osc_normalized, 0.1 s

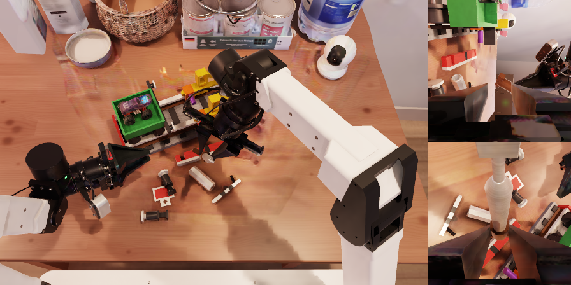R 299 -1 135, -23 40 -88, 37 88 30, 20. L 299 129 116, 43 -89 -15, 6 -14 99, 28. Camera 3 -4 784, 45 -2 -90, 2 -100 3

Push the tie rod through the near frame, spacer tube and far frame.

[0.000, 0.000, 0.000, 0.000, 0.000, 0.000, 0.83, 0.017, -0.040, -0.006, 0.018, -0.091, -0.073, 0.37]
